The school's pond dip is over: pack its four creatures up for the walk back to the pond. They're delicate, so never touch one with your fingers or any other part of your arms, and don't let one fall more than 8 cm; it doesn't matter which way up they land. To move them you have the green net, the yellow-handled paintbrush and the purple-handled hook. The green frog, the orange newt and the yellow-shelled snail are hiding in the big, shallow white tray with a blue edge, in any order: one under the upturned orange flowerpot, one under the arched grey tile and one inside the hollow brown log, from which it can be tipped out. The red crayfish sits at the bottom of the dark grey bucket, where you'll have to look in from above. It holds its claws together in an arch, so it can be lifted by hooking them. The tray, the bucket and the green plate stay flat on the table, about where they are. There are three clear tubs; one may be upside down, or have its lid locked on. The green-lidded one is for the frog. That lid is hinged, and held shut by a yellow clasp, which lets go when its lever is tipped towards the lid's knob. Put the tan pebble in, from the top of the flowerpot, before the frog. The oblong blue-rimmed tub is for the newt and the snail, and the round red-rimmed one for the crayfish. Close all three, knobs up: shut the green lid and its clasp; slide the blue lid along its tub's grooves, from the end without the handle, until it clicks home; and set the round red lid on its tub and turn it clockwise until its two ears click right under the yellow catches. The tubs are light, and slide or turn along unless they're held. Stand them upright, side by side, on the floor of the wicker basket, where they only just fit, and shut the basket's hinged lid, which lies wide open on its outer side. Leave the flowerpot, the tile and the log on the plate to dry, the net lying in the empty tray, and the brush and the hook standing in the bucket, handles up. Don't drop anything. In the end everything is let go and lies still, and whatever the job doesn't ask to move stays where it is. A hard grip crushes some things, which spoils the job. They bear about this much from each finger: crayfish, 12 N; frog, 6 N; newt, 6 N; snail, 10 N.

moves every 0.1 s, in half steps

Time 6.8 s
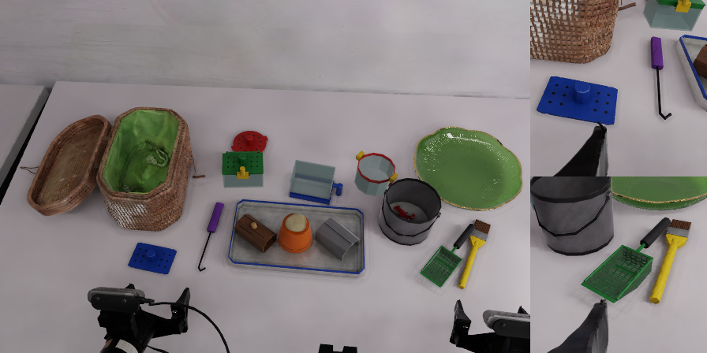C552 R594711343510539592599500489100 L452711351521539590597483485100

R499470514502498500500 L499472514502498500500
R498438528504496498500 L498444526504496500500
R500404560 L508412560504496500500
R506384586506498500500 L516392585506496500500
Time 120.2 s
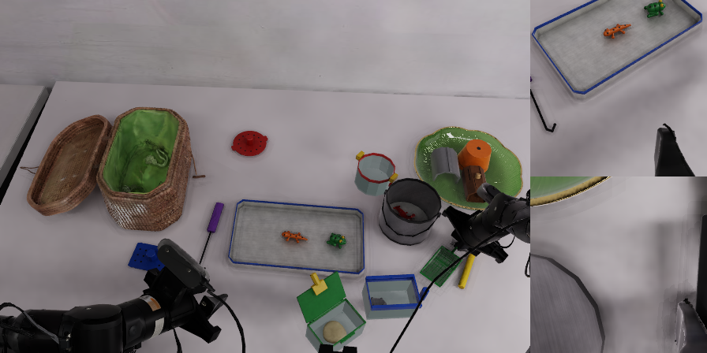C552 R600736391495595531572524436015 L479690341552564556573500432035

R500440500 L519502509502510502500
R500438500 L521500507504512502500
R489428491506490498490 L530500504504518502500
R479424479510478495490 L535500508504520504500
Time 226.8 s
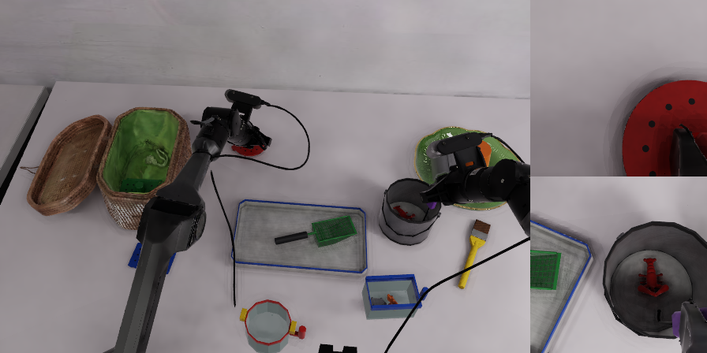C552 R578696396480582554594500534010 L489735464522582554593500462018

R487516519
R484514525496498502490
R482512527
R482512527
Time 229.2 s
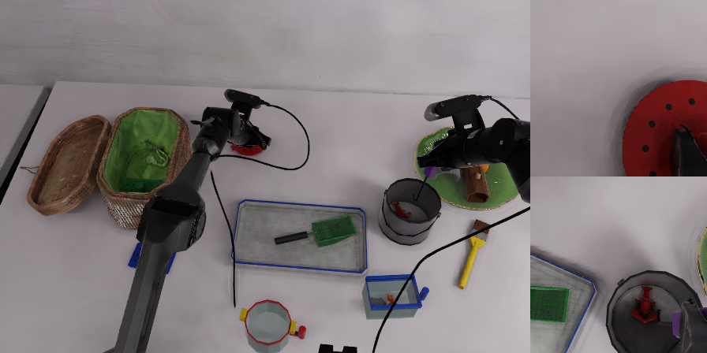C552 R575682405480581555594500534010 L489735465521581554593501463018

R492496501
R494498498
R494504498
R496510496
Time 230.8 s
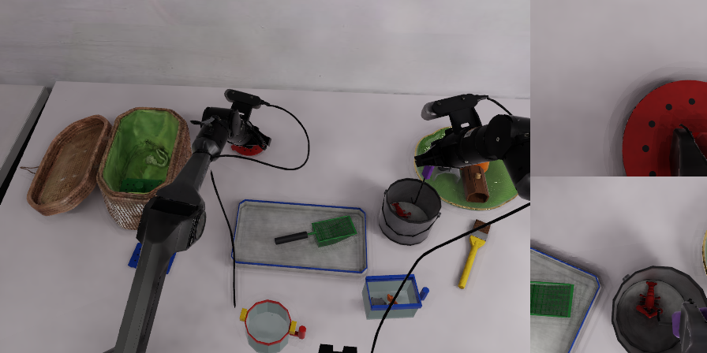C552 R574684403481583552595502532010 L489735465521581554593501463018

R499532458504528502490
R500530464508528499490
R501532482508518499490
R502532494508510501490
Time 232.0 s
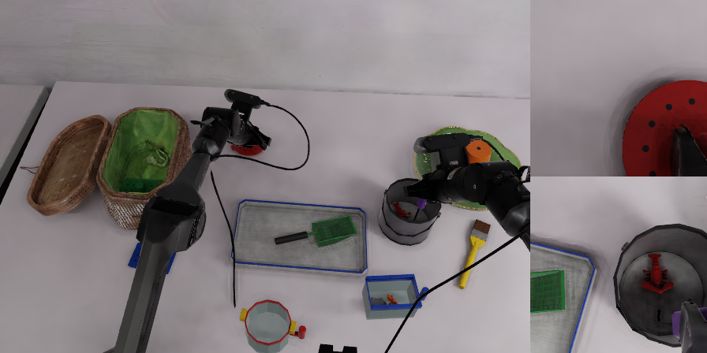C552 R574697397489583555598501519010 L489735465521581554593501463018

R500514504
R500512504
R500508504
R500506504
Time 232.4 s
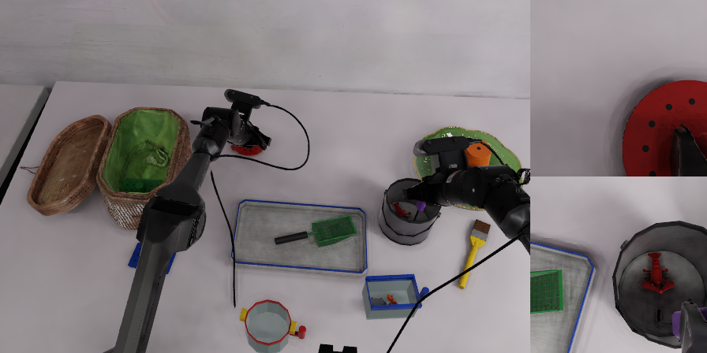C552 R574699397489583555598501518010 L489735465521581554593501463018

R500502504
R500502504
R498502504
R500502504
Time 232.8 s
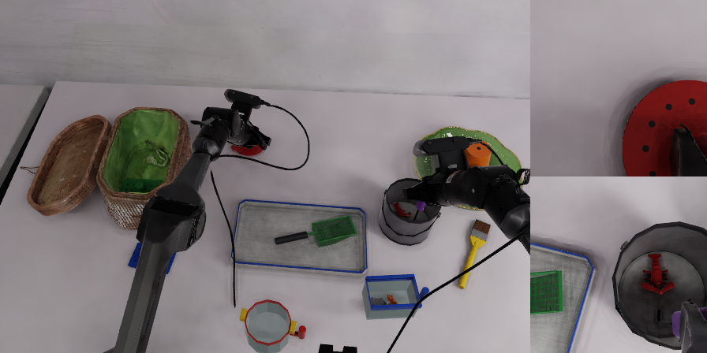C552 R574699398489582555598501518010 L489735465521581554593501463018

hold
hold
hold
hold
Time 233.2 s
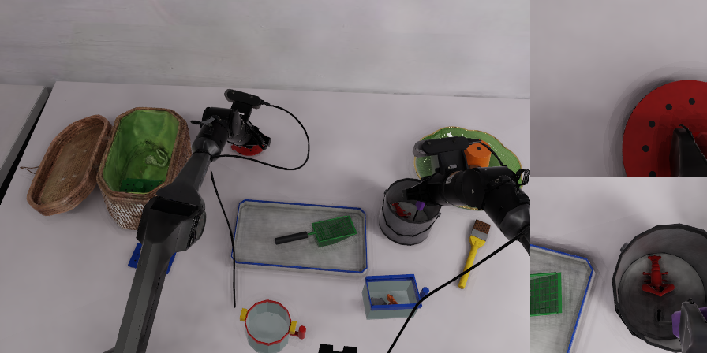C552 R574699398489582556598501519010 L489735465521581554593501463018

hold
R499500508
R495500518
R496498524
R494492528
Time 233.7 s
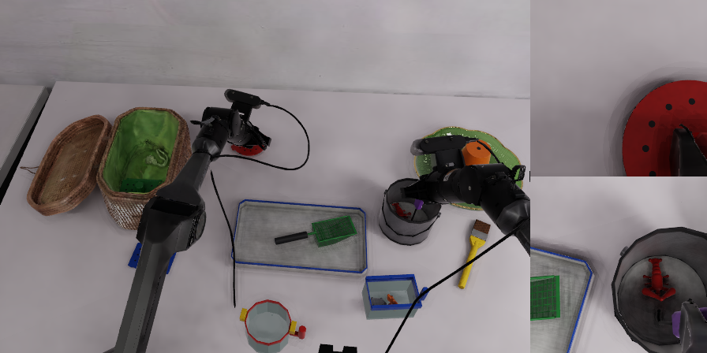C552 R573700400489583555598501519010 L489735465521581554593501463018

R494490526
R494490526
R495492516
R499494508
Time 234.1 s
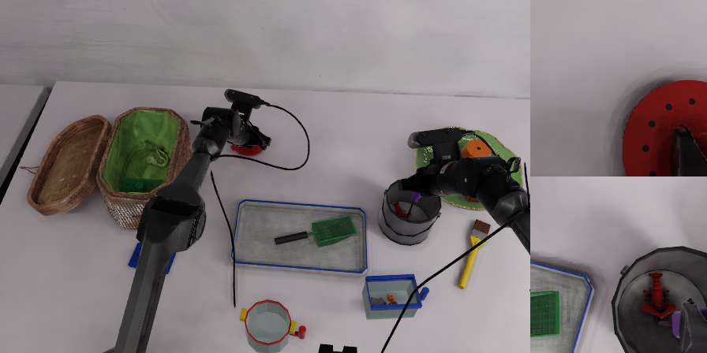C552 R573700404489582556598501519010 L489735465521581554593501463018

R498494502
R498494502
R500484500
R500474500
R500468498
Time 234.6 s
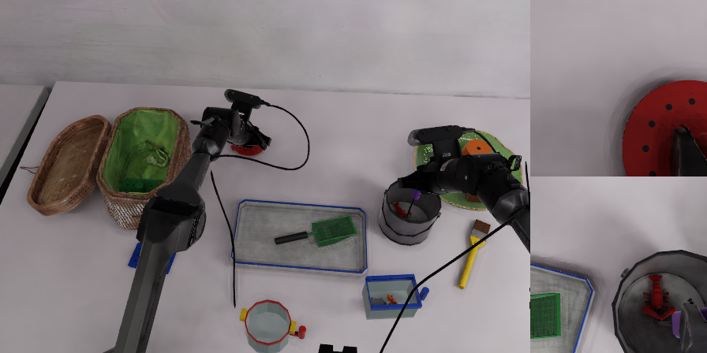C552 R573699404488582556598501519010 L489735465521581554593501463018

R500464498
R502462496
R502460496
R502458498
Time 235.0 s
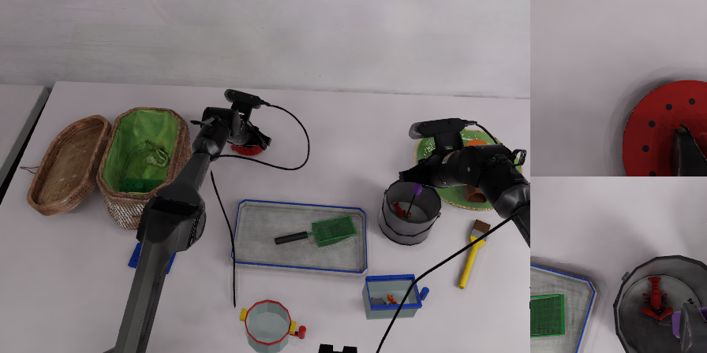C552 R572695405488583555598501520010 L489735465521581554593501463018

R500452502
R500448504
R502450504
R502454504
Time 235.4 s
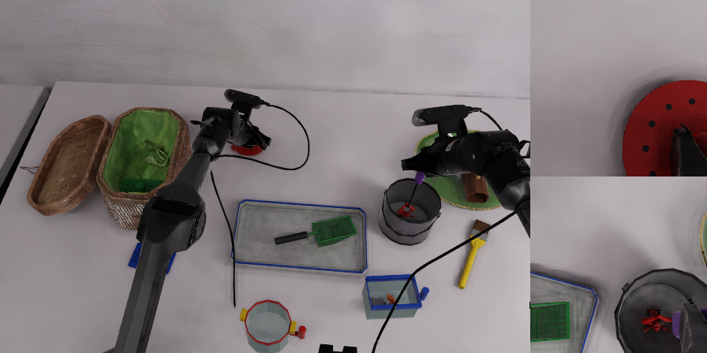C552 R572687406488582556598501520010 L489735465521581554593501463018

R502456504
R502472502
R502486500
R502498498
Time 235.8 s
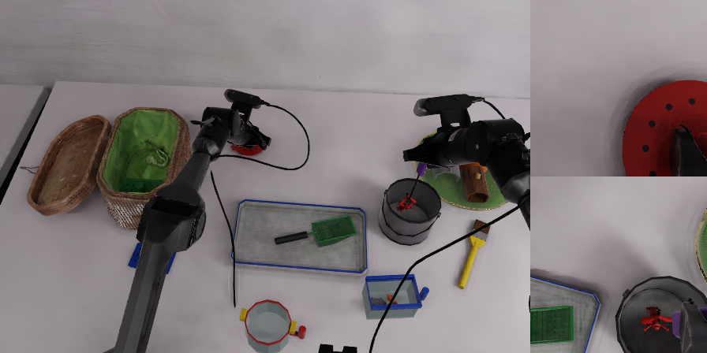C552 R572683407488582556598501520010 L489735465521581554593501463018

hold
R504498498
R504496498
R502496498
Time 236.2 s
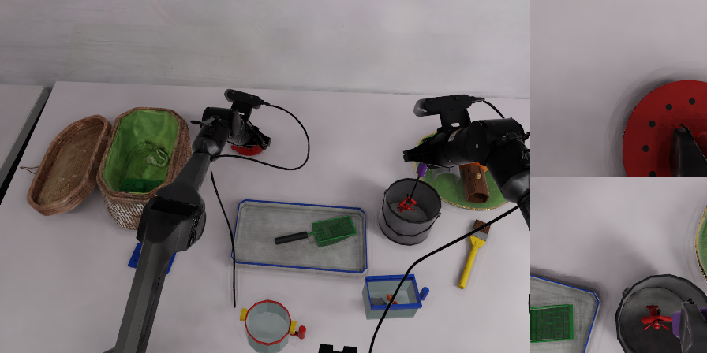C552 R572683406488582556598501520010 L489735465521581554593501463018

hold
hold
hold
hold
R501474490510502501490 L497476480
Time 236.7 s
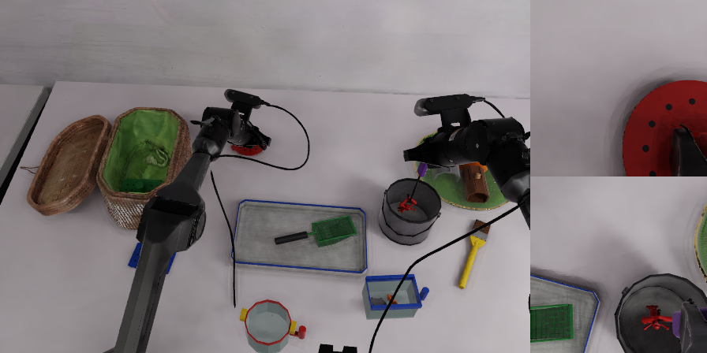C552 R572683406489582556598501519010 L489735464521582554593501463018

R503450480518502503490 L491450463
R506434472524502504490 L490448443
R504428472528500504490 L491450432
R502444478522500504490 L496468444506502498490
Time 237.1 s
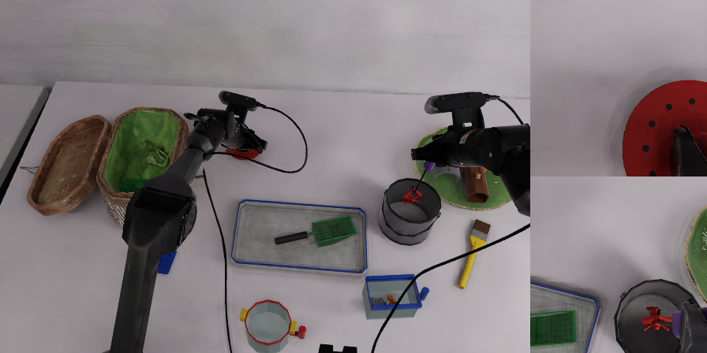C552 R573674402488576564598500518010 L486728454520582553593501463018

R494454478518496505490 L496480438
R488460475516494503490 L495486432
R484458469516494503490 L492486420
R484468477512494503490 L496486448
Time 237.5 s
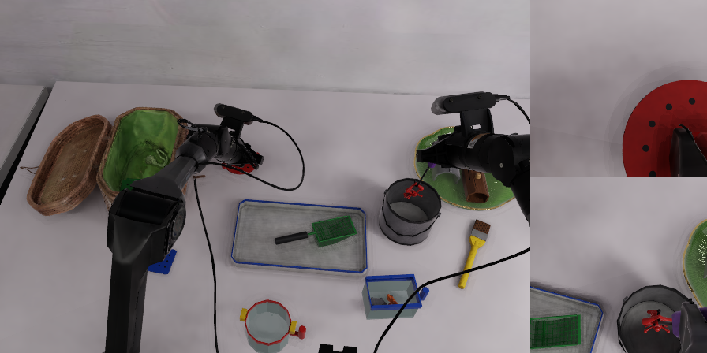C552 R572668398486571569598500520010 L484727442521582553593501462018

R470482474508490501490 L496486448
R456494467504486502490 L494486438
R443500460502482500490 L491486422
R458498469502486500490 L496488444
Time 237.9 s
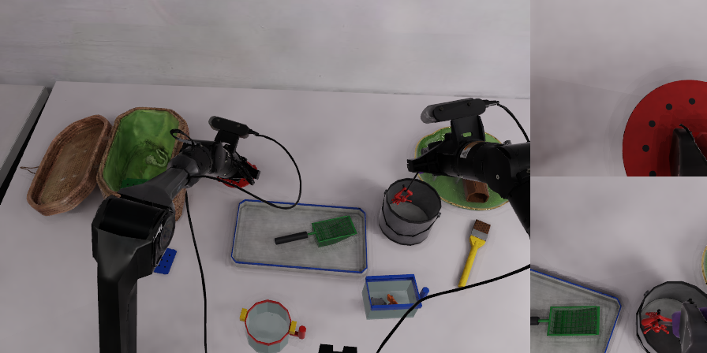C552 R566667393481570568596500527010 L483725431521582553593501462018

R460498469502486500490 L494488446502502498490
R457502463500484500490 L492488438
R449504455500482500490 L489488423
R461502465500486500490 L494490444
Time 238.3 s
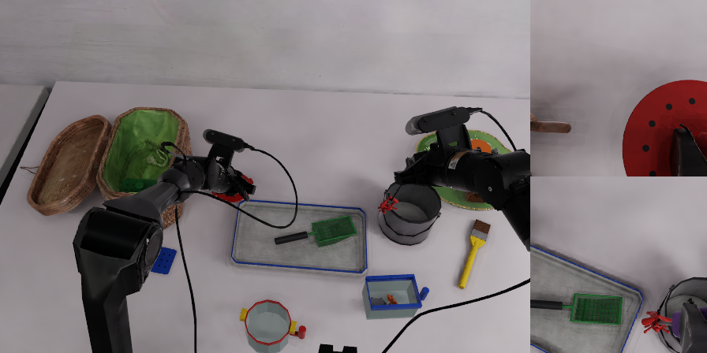C552 R558668388475571566594500535010 L481723420521582553592501461018

R461502465498488498490 L494490444
R457502461498486498490 L494488436
R449504453498482498490 L491488422
R463504464500486500490 L492490444
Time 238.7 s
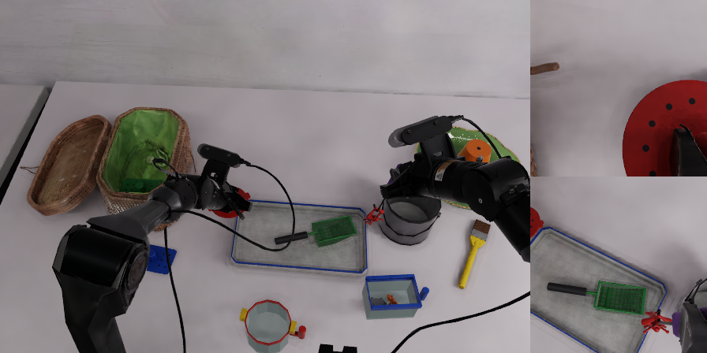C552 R551668383471572563590499543010 L479721408522582553592500461018

R463504464500488500490 L492490444
R457504461498486498490 L490490437500500500490
R449504455498482498490 L489490423
R464502466498488498490 L492492444
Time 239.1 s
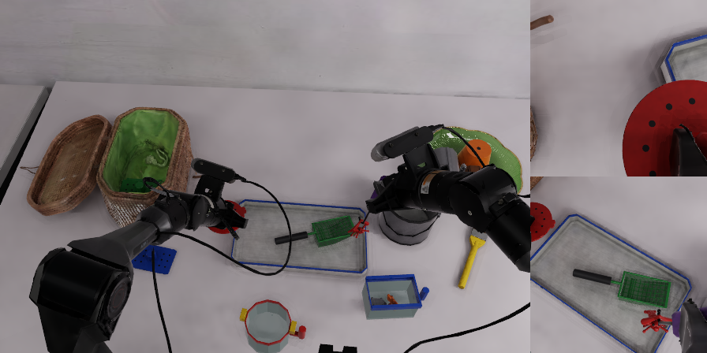C552 R544669377466573560586499550010 L478719397522582553592501461018

R464500466500488500490 L490494441
R459502463500486500490 L489494433
R451502455500482500490 L486494417
R465502464500486500490 L490498439
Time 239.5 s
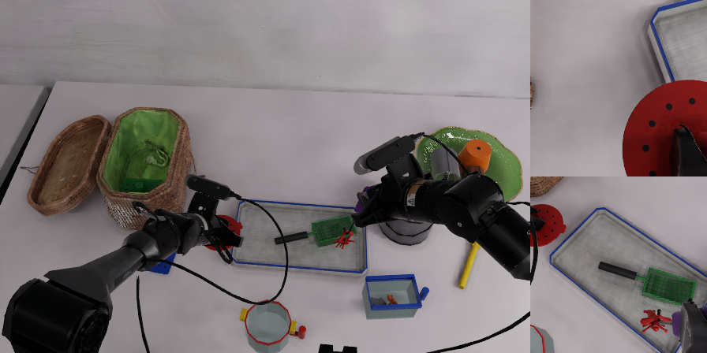C552 R536670372462573556582499557010 L476717386523581554592501461018

R465504464498488498490 L488498437496502500490
R459504463498486498490 L487496429
R451506455498482498490 L486494415
R464504468498486500490 L490498437
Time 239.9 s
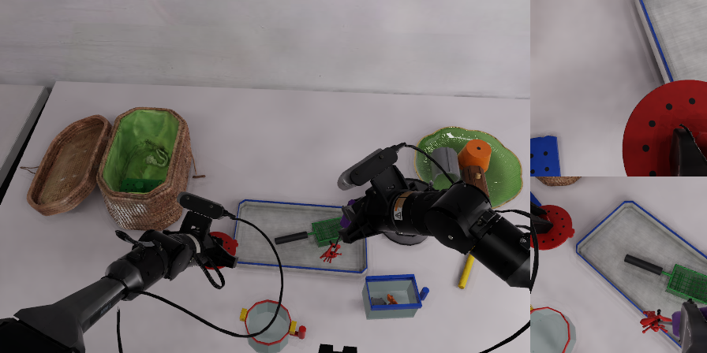C552 R530670365458574552577499564010 L474715375524581554592500460018

R462504471498488498490 L486498437
R456504467498486498490 L485496431
R445506460498482498490 L484496417
R460506471498486498490 L486500437
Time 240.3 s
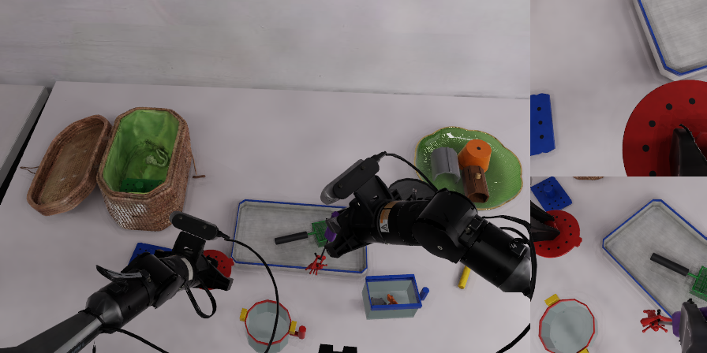C552 R523670360454575548571499570010 L473713364524581554591500459018

R458506469498486498490 L484500437
R451506465498484498490 L483498431
R443508460498482498490 L481496421
R439510454498480498490 L482500447496498504490
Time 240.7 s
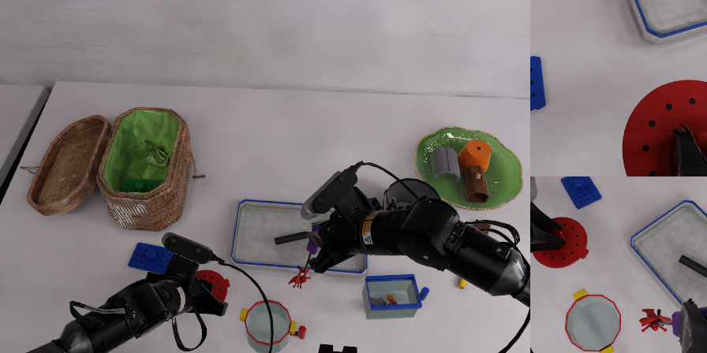C552 R515671354451576542565499576010 L471711352525580554591499458018

R439508454498480498490 L484502477496496504490
R443506458498482498490 L492502495
R462504475498488498490 L494504498
R470506478498492498490 L496504500
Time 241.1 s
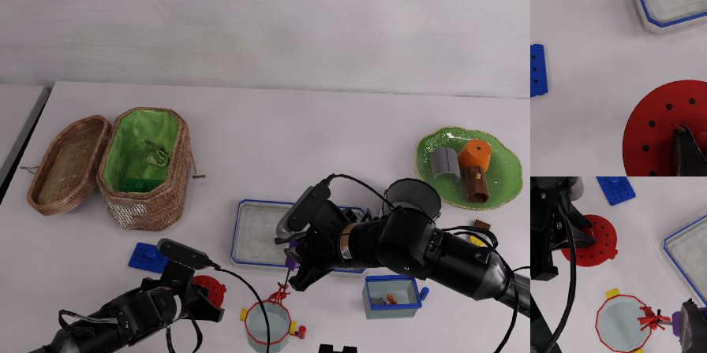C552 R507672348448577537558500582010 L470711350525581554591499459018

R475506480498492498490 L496504500
R472506478498490498490 L496502500
R477504482500492498490 L496502500
R479504483500492498490
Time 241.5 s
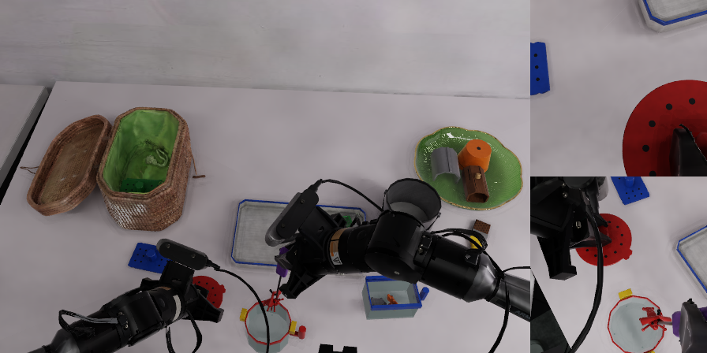C552 R503672345447577534554500584010 L470711350524581554591500460018

R481504485498494500490
R483504487498494500490
R483504485498494500490
R481504485498494500490
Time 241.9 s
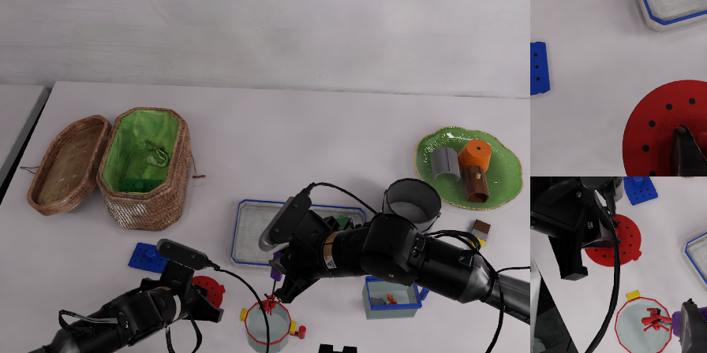C552 R501673343446578533552500585010 L470711350524581553591500460018

R485504487
R491502491
R494502494
R496502494
R496502494
R496504494
R496502496
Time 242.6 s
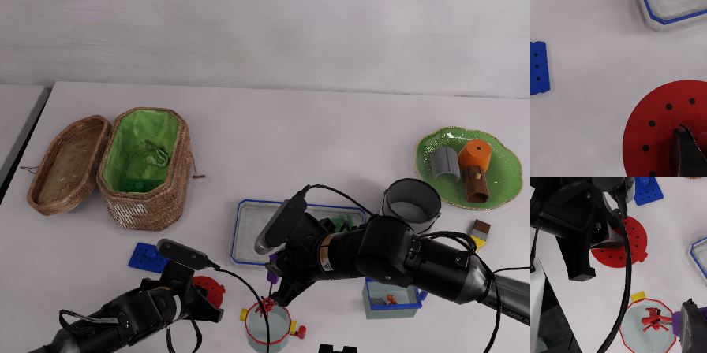C552 R500673342446578532551500586010 L470711350524581553591500460018

R498502496
hold
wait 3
R496518500500498496490
R494538500500496494490
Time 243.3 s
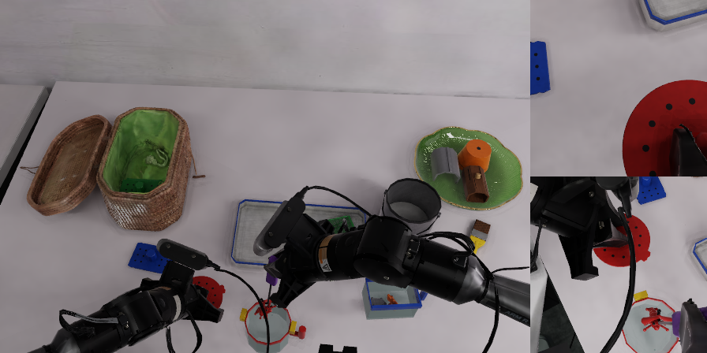C552 R500674342446578531551500586010 L470711350524581553591500460018

R492552503497496492490
R492560505498498494490
R492558507498500496490
R492556507498500496490
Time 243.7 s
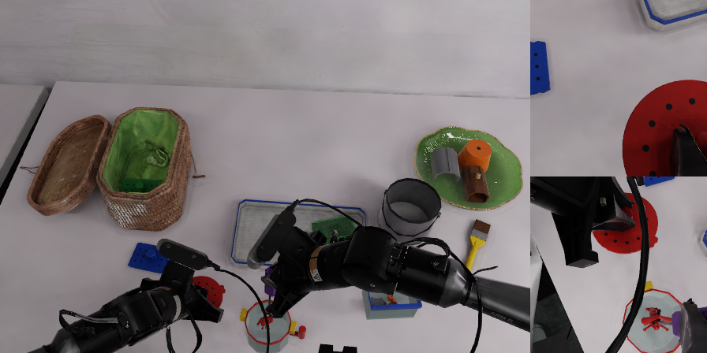C552 R499683342449581529549500587010 L470711350524581553591500460018

R494554506
R498554506498502496490
R504544502
R510536499
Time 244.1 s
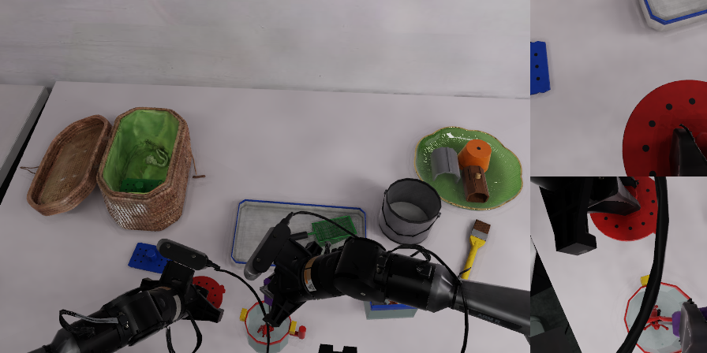C552 R499691341451583527548500587010 L470711350524581553591500460018

R514530497
R516526497
R514524499
R512520501504502506490
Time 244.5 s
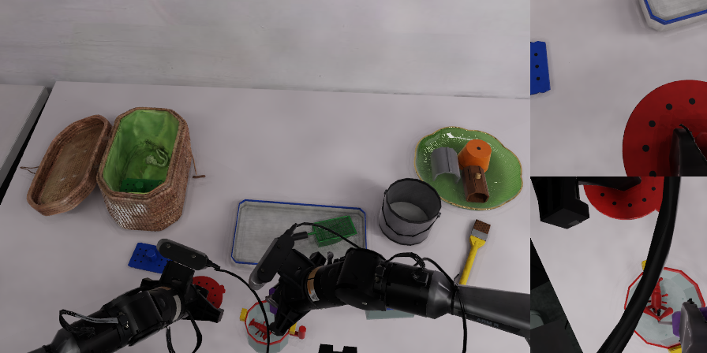C552 R501698340452584527549500587010 L470711350524581553591500460018

R510520501504500506490
R508520499
R506510502
R504500504
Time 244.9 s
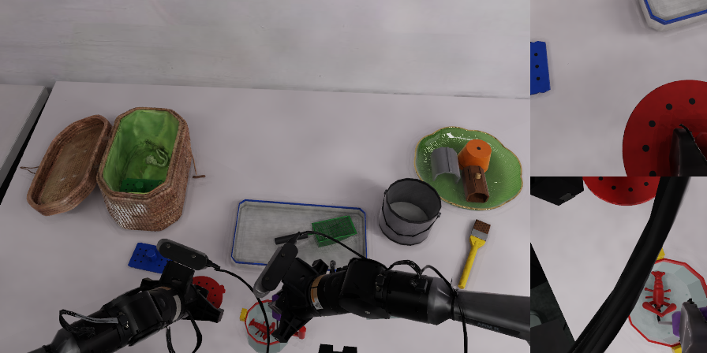C552 R502702340452583527549500587010 L470711350524581553591500460018

R502492504
R502490504
R508492503
R516492505
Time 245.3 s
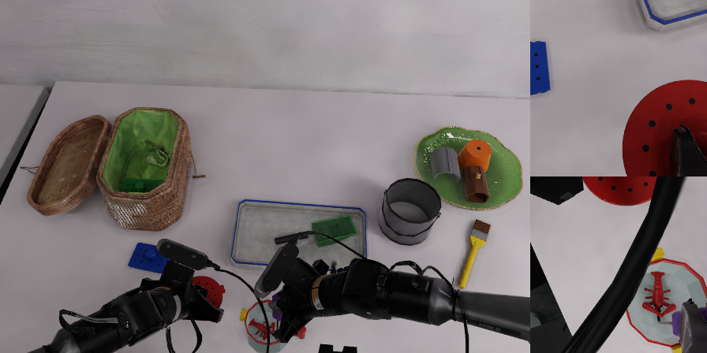C552 R502702340451583527549500587010 L470711350524581553591500460018

R521492507
R521494511500502502490
R521496515
R519496517
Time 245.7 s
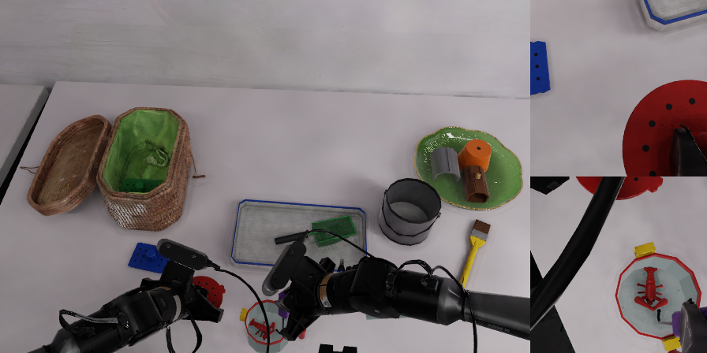C552 R505701341451583528549500587010 L470711350524581553591500460018

R515496511
R509496507
R506476504
R504458504
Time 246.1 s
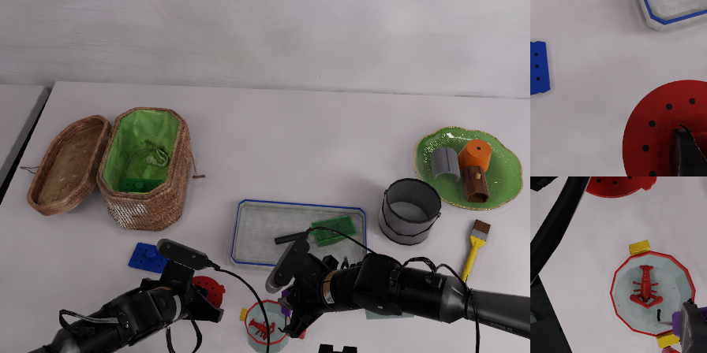C552 R506700341451583527549500587010 L470711350524581553591500460018

R504440504
R504430504
R502422502
R498414500
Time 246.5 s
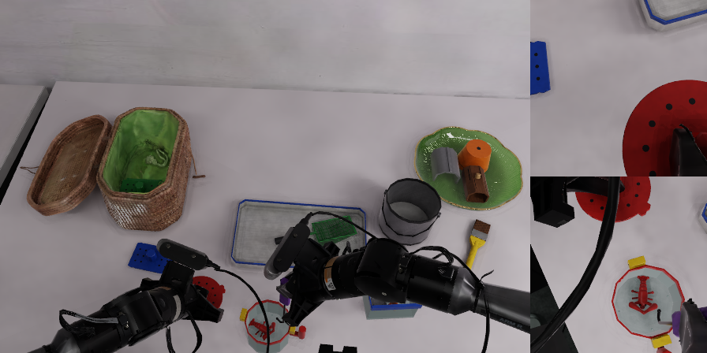C552 R505689342450582528549500587010 L470711350524581553591500460018

R500438500
R504468498
R506492498
R506498498
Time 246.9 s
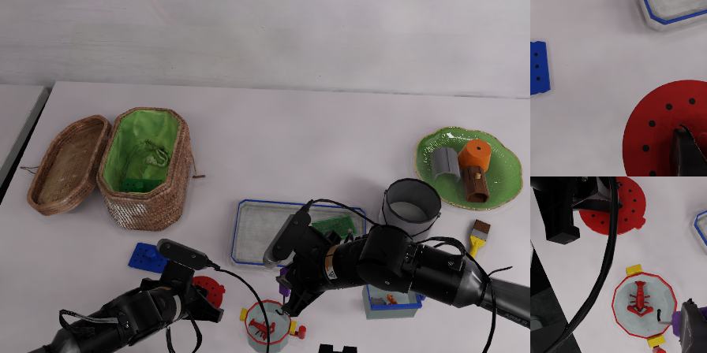C552 R505684342450582528549500587010 L470711350524581553591500460018

R504496500
R502496500
R502496500
hold
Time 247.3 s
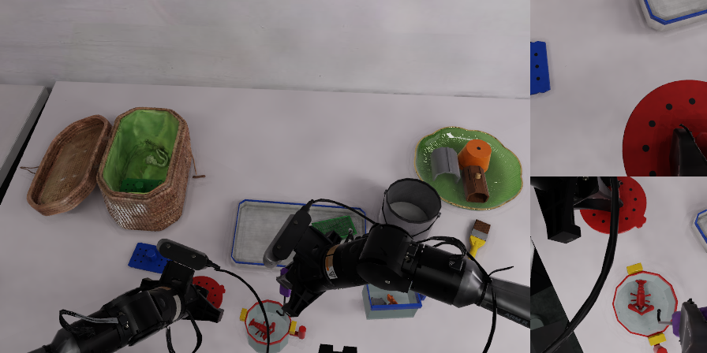C552 R505683342450582528550500587010 L470711350524581553591500460018

hold
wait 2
R521498521506498494490
R543498541509496487490
R562498560513494483490
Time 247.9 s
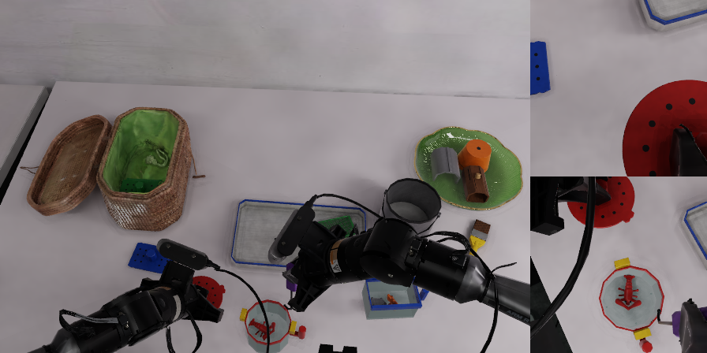C552 R508683346453583529548496588010 L470711350524581553591500460018

R551498549511494485490
R551500549511494485490
R556500552511494483490
R564498562513494481490
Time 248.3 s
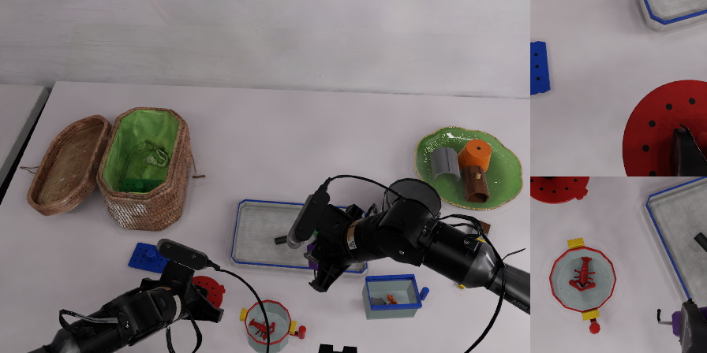C552 R517683354460585533544486589010 L470711350524581553591500460018

R551498547511494485490
R551498547511494485490
R556500552511494485490
R564500562513494481490
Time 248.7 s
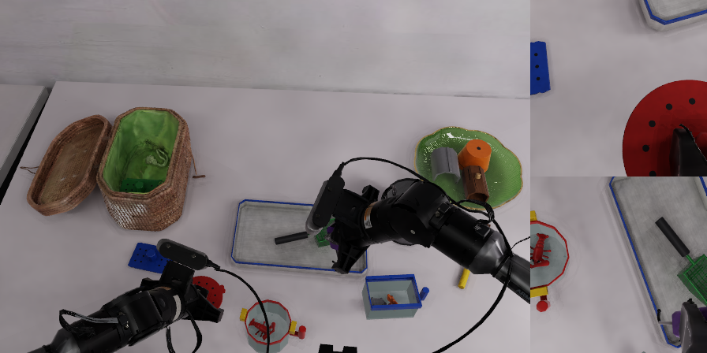C552 R526683363466586537539477589010 L470711350524581553591500460018

R549502547509494485490
R549502547509494485490
R556506554511494483490
R563506564511494479490
